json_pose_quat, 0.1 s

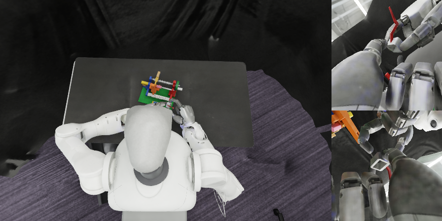R 355 -83 162, 50 84 -20, -81 38 -45, 27, tips -38 -82 196, -37 -118 196, -17 -77 100, 3 -78 93, 23 -84 83. L 356 -62 161, -1 -91 41, 32 -39 -86, 39, tips -47 71 199, -45 119 199, -20 75 101, 1 77 96, 18 80 85. Camera -9 -42 1240, 30 -2 -95, -2 -100 1
{"right": {"position": [0.355, -0.083, 0.162], "rotation": [0.609, -0.531, 0.563, 0.173], "gripper": 0.027, "thumb": [-0.038, -0.082, 0.196], "index": [-0.037, -0.118, 0.196], "middle": [-0.017, -0.077, 0.100], "ring": [0.003, -0.078, 0.093], "little": [0.023, -0.084, 0.083]}, "left": {"position": [0.356, -0.062, 0.161], "rotation": [0.133, 0.092, 0.534, -0.830], "gripper": 0.039, "thumb": [-0.047, 0.071, 0.199], "index": [-0.045, 0.119, 0.199], "middle": [-0.020, 0.075, 0.101], "ring": [0.001, 0.077, 0.096], "little": [0.018, 0.080, 0.085]}}

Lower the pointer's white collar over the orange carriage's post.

{"right": {"rotation": [0.610, -0.530, 0.563, 0.173], "gripper": 0.000, "thumb": [-0.038, -0.081, 0.196], "index": [-0.037, -0.117, 0.196]}, "left": {"position": [0.356, -0.065, 0.163], "rotation": [0.133, 0.091, 0.534, -0.830], "gripper": 0.042, "index": [-0.045, 0.118, 0.199]}}
